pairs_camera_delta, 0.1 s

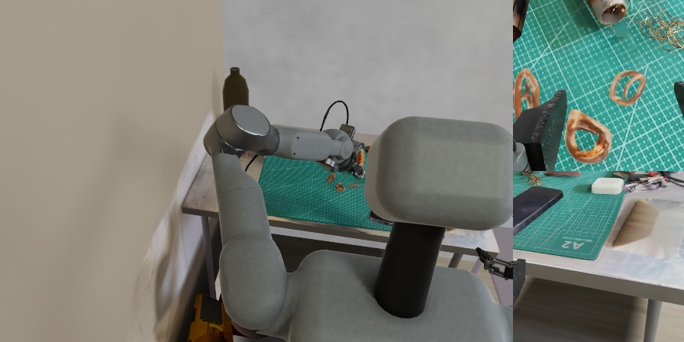R 609 196 1036, -9 -34 93, 100 -1 10, 100. L 316 11 1367, 35 29 89, 83 34 -44, 59. Camera 908, 0 -79 -61

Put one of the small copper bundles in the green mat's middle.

L: position x=-1 y=-7 z=-6 rotation rx=+0.5 ry=+0.2 rz=-0.1 grip=+1
